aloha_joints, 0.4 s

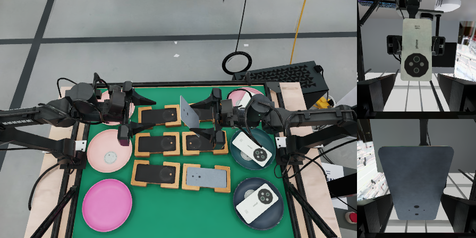R joints -6 71 50 24 -5 0, 27 -42 355, 2 100 5, -100 2 0, 73. L joints 7 63 62 -7 6 0, 25 79 390, 1 -99 -13, 100 1 -2, 66. Camera -274 -6 989, 42 1 -91, -1 -100 -2
[0.122, 1.099, 1.090, -0.120, 0.103, -0.007, 0.83, -0.102, 1.237, 0.866, 0.413, -0.082, 0.008, 0.92]

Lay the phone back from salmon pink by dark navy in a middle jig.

[0.110, 1.244, 1.540, -0.754, 0.072, 0.014, 0.82, -0.127, 1.227, 1.216, -0.272, -0.115, -0.024, 0.41]
